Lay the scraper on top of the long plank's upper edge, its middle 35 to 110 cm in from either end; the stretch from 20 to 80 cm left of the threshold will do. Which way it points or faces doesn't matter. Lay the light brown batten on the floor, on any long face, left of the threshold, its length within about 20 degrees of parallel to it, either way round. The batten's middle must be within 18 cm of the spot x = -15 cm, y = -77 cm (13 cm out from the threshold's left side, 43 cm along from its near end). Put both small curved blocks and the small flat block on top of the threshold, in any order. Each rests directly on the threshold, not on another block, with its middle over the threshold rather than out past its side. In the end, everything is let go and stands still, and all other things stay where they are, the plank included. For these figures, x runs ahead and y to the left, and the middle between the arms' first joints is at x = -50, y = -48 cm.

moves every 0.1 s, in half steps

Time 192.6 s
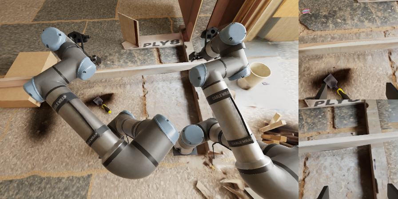C560 R573645403498588548600500504088 L420646396500588547600499503087

L498518498498496500482
L496536496494492498482
L492578492490482496482
L489612485484474493490
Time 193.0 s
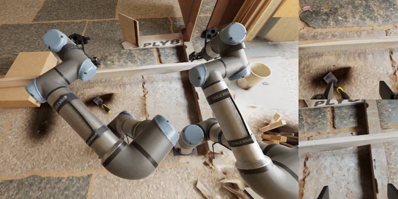C560 R573645403498588548600500504088 L420649396499589546600498505072

L485652481478466491500
L481682477474460489500
L479702475472454489500
L477714473470452489500
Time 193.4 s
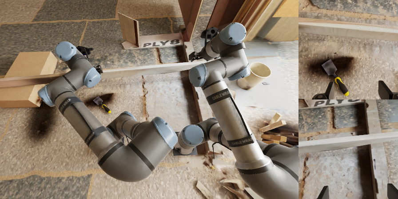C560 R573645403498588548600500504088 L417670393496593536597495523069

L477720471470450489500
L479724471468450489500
L479724469469450487500
L479724469469450487500
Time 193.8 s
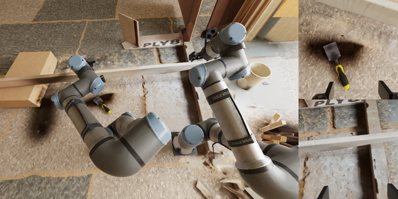C560 R573645403498588548600500504088 L414697390495597523590494543069

L479724469469450487500
L481724469468450489500
L483724469470452489500
L485724471472456489500
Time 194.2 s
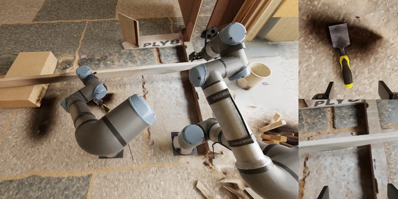C560 R573645403498588548600500504088 L411724387497600509579497561069

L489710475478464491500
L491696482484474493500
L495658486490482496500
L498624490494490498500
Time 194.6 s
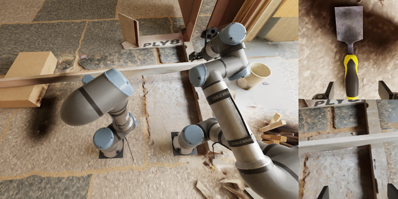C560 R573645403498588548600500504088 L410748385500600501571499571069

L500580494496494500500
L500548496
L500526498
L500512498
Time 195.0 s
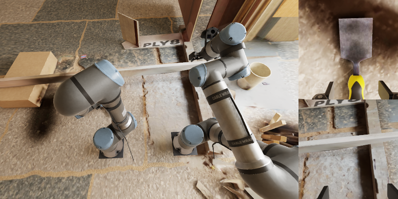C560 R573645403498588548600500504088 L410755384500600500569500572069

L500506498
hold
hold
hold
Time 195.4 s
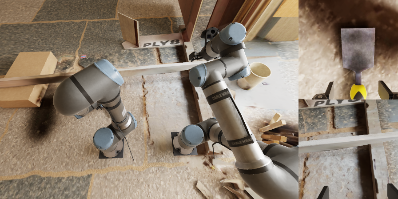C560 R573645403498588548600500504088 L410756384500600500569500572069

L512496493
L523492485
L543492470
L562494457500498500500
L562500455
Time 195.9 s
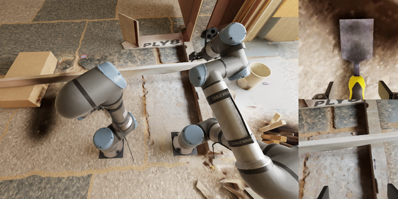C560 R573645403498588548600500504088 L414755381500600500569500572069

L558506457
L539508470
L525506481
L512504491
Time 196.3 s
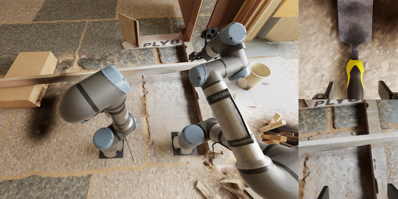C560 R573645403498588548600500504088 L420756377500600500569500573069

L506502496
hold
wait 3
L502506500
L502514498
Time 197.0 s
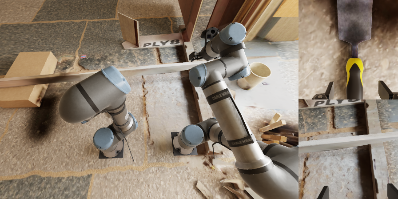C560 R573645403498588548600500504088 L420756376500600500569500573069

L502522498
L502528498
L502530498
L500532498
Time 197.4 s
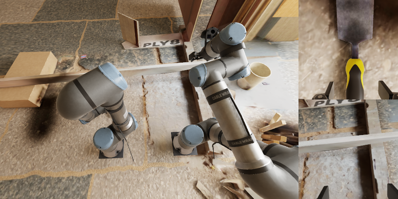C560 R573645403498588548600500504088 L421759376500600500569500573069

L500532498
L500532498
L500524500
L500516500
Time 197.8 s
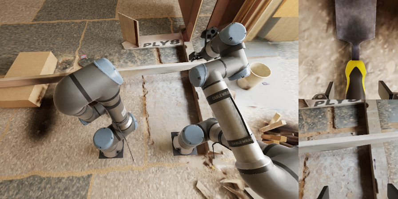C560 R573645403498588548600500504088 L421762376500600500569500573069

L500510500500500500460
L500504500500500500460
L500502500500500500460
hold
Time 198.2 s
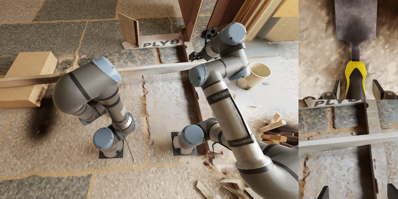C560 R573645403498588548600500504088 L421763376500600500569500573045

L500502500500500500460
L500502500500500500463
L500500500500500500469
L500500500500500498469
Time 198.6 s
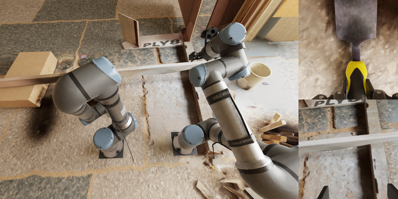C560 R573645403498588548600500504088 L421763376500600500569500573031

L500500500500500498469
hold
hold
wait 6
L500482504
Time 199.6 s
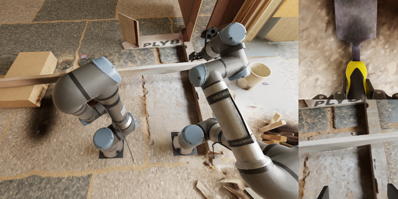C560 R573645403498588548600500504088 L421763376500600500569500573031

L500466510
L501426526500498500490
L504392544500494500490
L515362571500482500490
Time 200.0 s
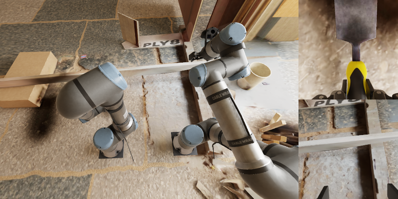C560 R573645403498588548600500504088 L421756379500600500568500573031

L526340595500470500490
L541336620500454500490
L554336637500444500490
L563340649500434502490
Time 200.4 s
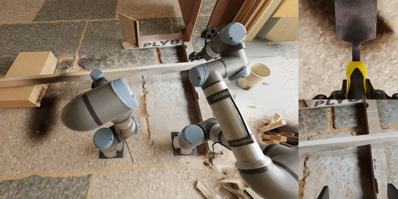C560 R573645403498588548600500504088 L424740390500600500558500582031

L569344655500430502490
L571348661500428500490
L573352664500428500490
L576360668500430500490
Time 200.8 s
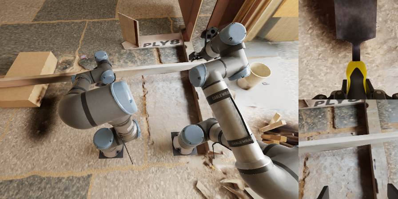C560 R573645403498588548600500504088 L433720411500600500528500596031

L582368670500432500490
L590384676500438500490
L596398681500442500490
L596434669500454500490
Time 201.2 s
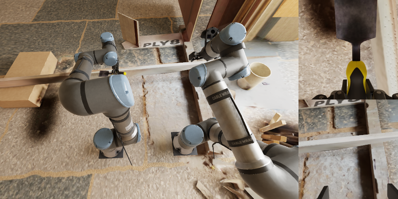C560 R573645403498588548600500504088 L443705432500600500502500600031

L593468656500464500490
L571504615500476500490
L550528578500486500490
L530530545500492500490
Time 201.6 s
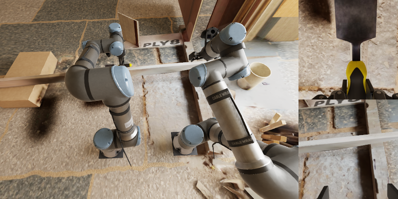C560 R573645403498588548600500504088 L452704447500600499490501599031

L515524525
L507514512
L504506506
L502502504
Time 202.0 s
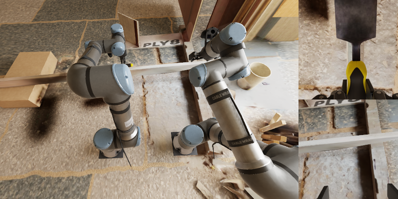C560 R573645403498588548600500504088 L453707449500600499489501599031

hold
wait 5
L498510500
L498522500
L498530500
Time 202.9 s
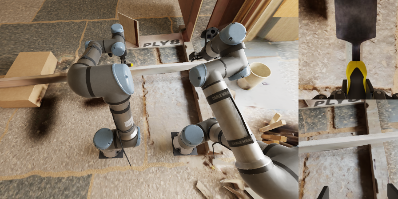C560 R573645403498588548600500504088 L453707449500600500489500599031

L500538498
L500534498
L500528498
L500520498
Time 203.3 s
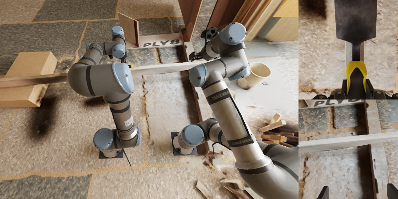C560 R573645403498588548600500504088 L453710449500600500489500599031

L500514498
L500510498
L500506498
L500504498
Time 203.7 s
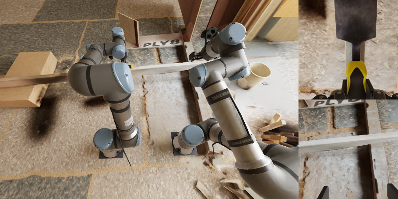C560 R573645403498588548600500504088 L453712449500600500489500599031

hold
hold
hold
hold
L500500500500500500539
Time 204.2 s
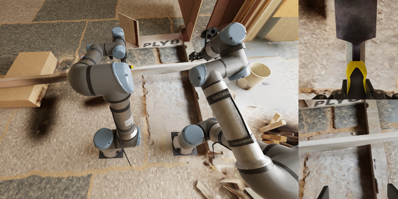C560 R573645403498588548600500504088 L453712449500600500489500599031

L500500500500500500539
L500500500500500500539
L500500500500500500539
L500500500500500500529
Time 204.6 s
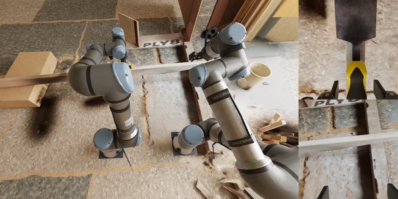C560 R573645403498588548600500504088 L453712449500600500489500599063

L500500500500500500513
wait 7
L500486500
L500472500
L500442500
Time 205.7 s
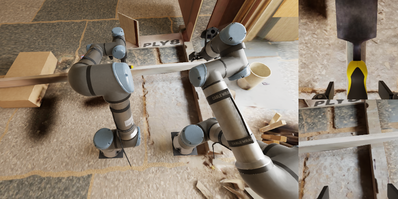C560 R573645403498588548600500504088 L453712449500600499489501599070

L500412502
L500392502
L500382502
L500394502
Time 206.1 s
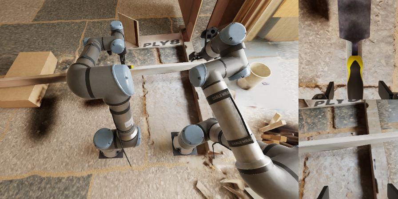C560 R573645403498588548600500504088 L453700449500600499489501599070

L500410500
L500438500
L500460500
L500476500
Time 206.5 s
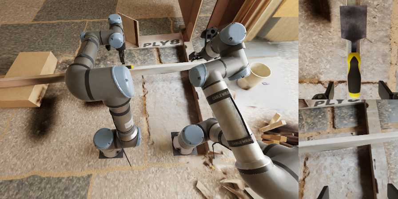C560 R573645403498588548600500504088 L453692449500600499489501599070

L500486502
L500492502
hold
hold
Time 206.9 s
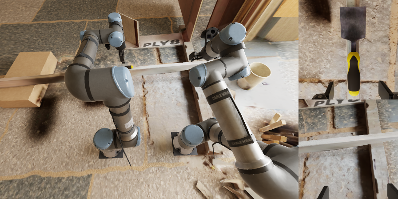C560 R573645403498588548600500504088 L453691449500600499489501599070

hold
hold
hold
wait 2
L500504498
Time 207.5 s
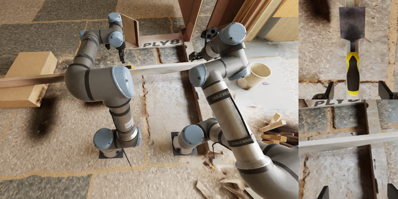C560 R573645403498588548600500504088 L453691450500600500489500599070

hold
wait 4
R512514497498502498500
R524526495494504498500
R553556488490510494500
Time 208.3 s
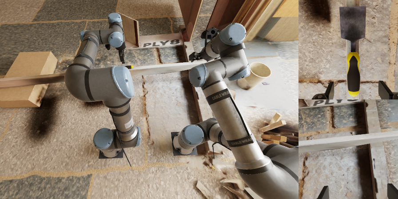C560 R574646403499588548600500504088 L453691449500600500489500599070

R577582484484514489500
R603614479479520487500
R623636474475524483500
R638652468473528481500
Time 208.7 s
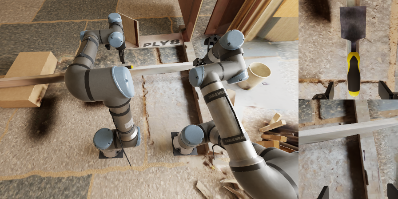C560 R585658401506591541600494497088 L453691449500600500489500599070

R646660467471528481500
R650664465469530481500
R652664463469530481500
R652666463469530481500
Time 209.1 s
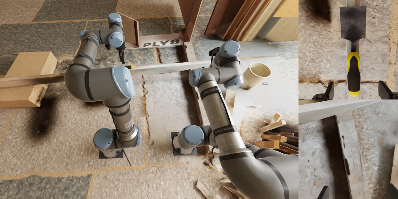C560 R603677397518594528598485486088 L453691449500600500489500599070

R652666461469530481500
R652666461469528481500
R652666461469528481500
R652666461469528479500
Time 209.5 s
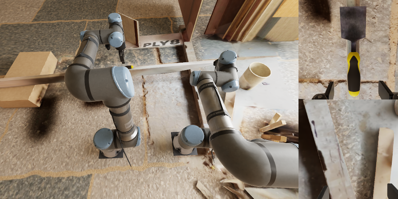C560 R621697393529595513594475477088 L453691449500600500489500599070

R652666461469530479500
R652664461469530479500
R650664459469530481500
R648668459471528481500
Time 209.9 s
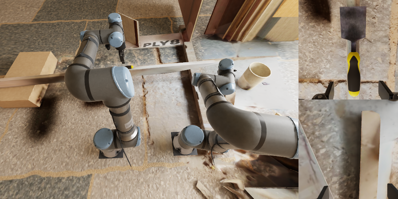C560 R639716389538593496588463469088 L453691449500600500489500599070

R644670459473526483500
R628664460479520487500
R612656461482516489500
R586628468488510493500
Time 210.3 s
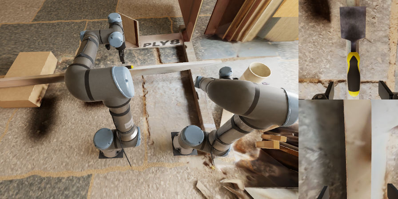C560 R655736385542589484582455465088 L453691449500600500489500599070

R563604473492506496500
R541570480
R525544487
R512524491
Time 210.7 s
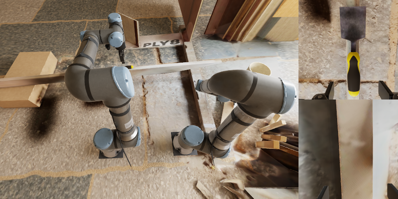C560 R661745383543588481581453465088 L453691449500600500489500599070

R506512494
R504506496
R502504496
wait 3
R504508496
R506516496
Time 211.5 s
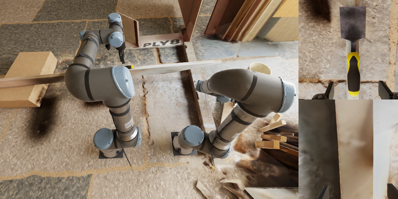C560 R662747382543588481581453465088 L453691449500600500489500599070

R510524494
R512528495
R514530495
R514532493
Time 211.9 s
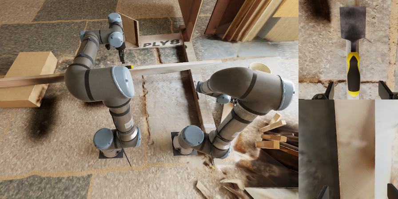C560 R663750382543588481581453465088 L453691449500600500489500599070

R514532493
R514532493
R516532493
R516532493
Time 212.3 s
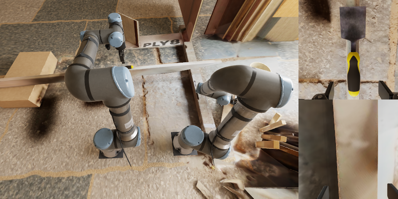C560 R665754381543588481581453465088 L453691449500600500489500599070

R516532493
R516532493
R516532493
R514530495
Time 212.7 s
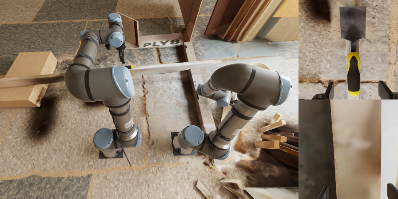C560 R667758380543588481581453465088 L453691449500600500489500599070

R510522496
R508514498
R506508500
R504504500
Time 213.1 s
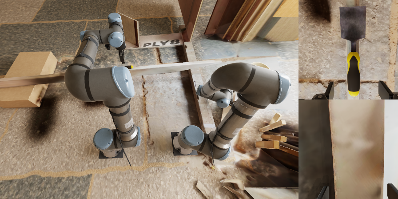C560 R668760379543588481581453465088 L453691449500600500489500599070

R502502502500500500460
R502500502500500500460
R502500502500500500460
hold
